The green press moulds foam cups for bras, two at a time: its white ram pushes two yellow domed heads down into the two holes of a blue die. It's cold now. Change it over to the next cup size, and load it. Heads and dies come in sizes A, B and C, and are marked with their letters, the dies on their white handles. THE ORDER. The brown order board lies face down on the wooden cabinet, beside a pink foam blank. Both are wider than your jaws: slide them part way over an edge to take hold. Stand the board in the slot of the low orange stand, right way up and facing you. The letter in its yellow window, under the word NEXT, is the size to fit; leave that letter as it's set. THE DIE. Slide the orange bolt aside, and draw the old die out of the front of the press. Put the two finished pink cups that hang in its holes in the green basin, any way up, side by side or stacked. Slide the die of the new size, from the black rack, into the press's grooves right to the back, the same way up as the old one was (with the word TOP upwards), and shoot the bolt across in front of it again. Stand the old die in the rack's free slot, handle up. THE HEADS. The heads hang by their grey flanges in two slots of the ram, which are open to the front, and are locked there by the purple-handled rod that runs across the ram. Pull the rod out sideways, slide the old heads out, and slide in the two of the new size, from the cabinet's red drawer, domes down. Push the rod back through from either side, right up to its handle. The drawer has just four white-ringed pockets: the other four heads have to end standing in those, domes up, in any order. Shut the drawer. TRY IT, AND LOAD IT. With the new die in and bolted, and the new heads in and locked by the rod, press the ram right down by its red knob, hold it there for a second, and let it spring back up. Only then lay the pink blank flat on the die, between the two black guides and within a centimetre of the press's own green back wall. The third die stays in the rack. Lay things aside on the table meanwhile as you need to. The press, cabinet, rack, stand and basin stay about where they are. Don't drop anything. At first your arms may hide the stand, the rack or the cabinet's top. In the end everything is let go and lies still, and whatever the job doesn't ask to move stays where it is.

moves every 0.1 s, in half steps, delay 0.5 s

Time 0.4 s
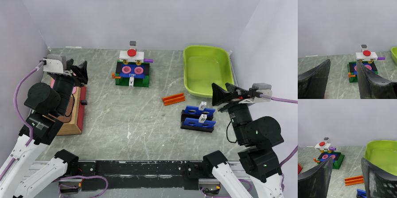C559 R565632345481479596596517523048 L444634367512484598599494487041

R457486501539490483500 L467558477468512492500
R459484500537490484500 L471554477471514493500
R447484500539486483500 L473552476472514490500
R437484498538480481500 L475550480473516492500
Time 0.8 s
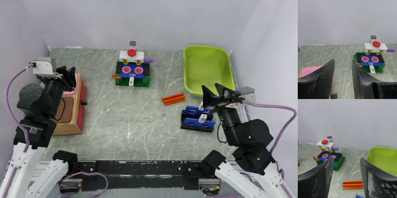C559 R558636346474473593596505528046 L434641365507495600599491493031

R436488499538480481500 L474546482474514494500
R433492498537478480500 L472546483472516495500
R433490494539478480500 L470544482473516497500
R436486492538480481500 L470532482477514499500
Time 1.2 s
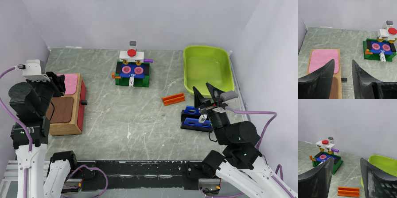C559 R552639348468465588595491531046 L423651363501511599599488500031

R436488492539480480500 L468532483478514501500
R436486492540478482500 L466534484478514501500
R440486490539478483500 L463530484480512502500
R437490489540476482500 L460536486480512502500
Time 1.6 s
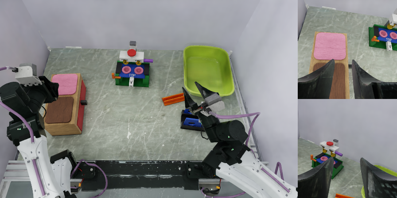C559 R542643350456460580590476537046 L414662360501528596598482505031

R434488488542476481500 L462538485481512503500
R446484489540480485500 L469528490486512503500
R438490491543478483500 L473532492491510505500
R432490489547476481500 L477538496496510505500
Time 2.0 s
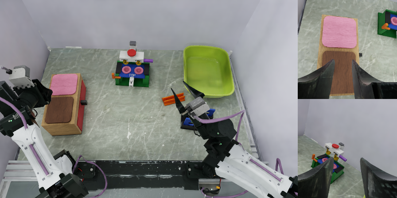C559 R532647352443458571582461542046 L405671358501544590598480509031

R452482488541482487500 L486526499500510504500
R447482486542480486500 L494534501504510503500
R442478486546478484500 L497530506506510503500
R456466488542482493500 L499518510509508504500
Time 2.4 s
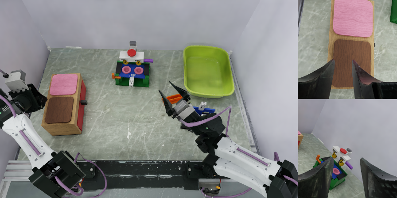C559 R521652353430460559570446546046 L397682355502557582597478512031

R446470493543480487500 L498502513512508505500
R440460495549478489500 L496492514512508505500
R450448493545482495500 L498488513512508505500
R441464496544480489500 L501488511511506503500
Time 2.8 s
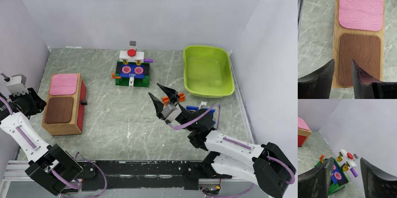C559 R511658354419464547557432546046 L395689354503561579597479512031

R438474495545478486500 L503490510510506501500
R448466497541482491500 L502488508510506501500
R440478499541482487500 L502486508510506501500
R435484497543480483500 L503486510510506501500
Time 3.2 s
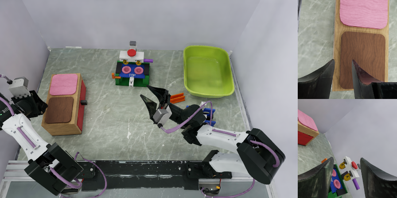C559 R502663355411469534543420542046 L394692354503561579597480512031

R444480499536482487500 L503486510510506501500
R436496504535482481500 L503486510510506501500
R429510500535478476500 L505486509510506501500
R441502501531482481500 L505486509510506501500
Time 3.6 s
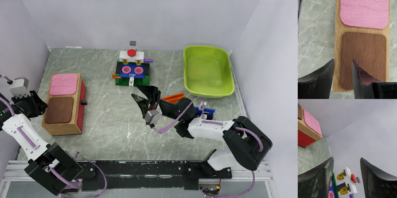C559 R493665356406475521532412535046 L394692354503561579597480512031

R431512499530480479500 L504488507507506501500
R426522495530478476500 L503488505507506501500
R435514495526482481500 L503490505507506501500
R437530494523484483500 L503490505507506501500
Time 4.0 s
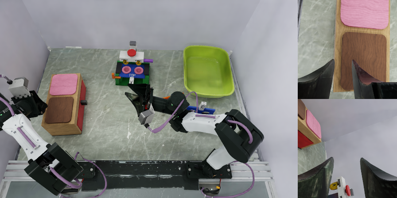C559 R486666357402480510521405523046 L394692354503561579597481512031

R441542489518488488500 L503490505507504501500
R441540492517488490500 L503490505507504501500
R445538492513490495500 L503490505505504502500
R457524492511494499500 L503490505505504502500
